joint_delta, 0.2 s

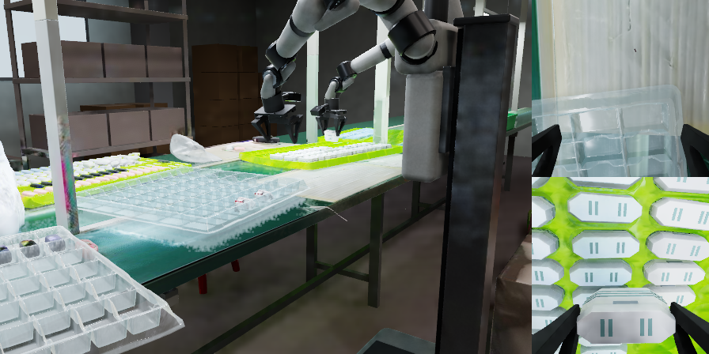R joints -73 50 -82 -73 10 17 -61, 484 -331 98, 1 0 -100, 99 -12 1, 64. L joints -55 89 -66 -130 17 21 -54, 330 214 142, 1 -34 -94, -100 -1 -1, 89. Camera -451 1287 304, 60 -77 -20, -79 -61 -1

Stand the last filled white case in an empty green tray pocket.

R551449582663445415452459 L500500500500500500500501
